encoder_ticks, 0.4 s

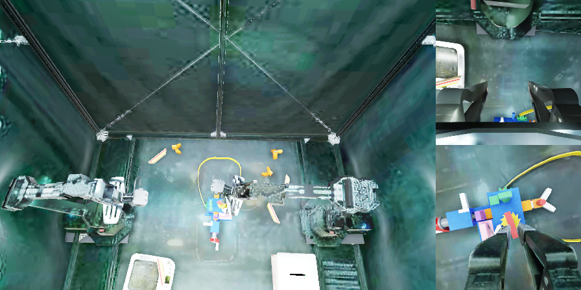R joints -9 1 20 -3 39 6, 63 -27 155, 10 47 -88, 98 -21 0, 5. L joints -3 -44 26 1 102 -4, 2 336 276, 1 -9 -100, 100 2 1, 51. Camera -226 20 1231, 44 -2 -90, 1 -100 2
1950,2057,2276,2019,2493,2120,5,2014,1548,2348,2059,3212,2002,51

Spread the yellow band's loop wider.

1891,2113,2194,2001,2546,2171,4,2014,1548,2348,2059,3212,2002,52
